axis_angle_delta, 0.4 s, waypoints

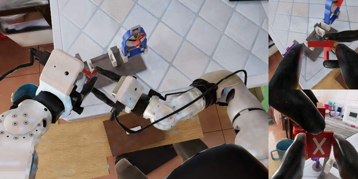R 302 43 245, 88 46 5, 46 -89 8, 33. L 311 57 280, 41 -65 -64, -88 -46 -10, 42. Camera 141 43 680, 21 -13 -97, -54 -84 0

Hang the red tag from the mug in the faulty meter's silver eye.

right position: 0.0 0.0 -0.1; rotation: -0.68 0.66 0.32 0.2; gripper: 0.0
left position: -2.0 3.1 3.2; rotation: -0.04 -1.00 -0.04 0.5; gripper: 4.4
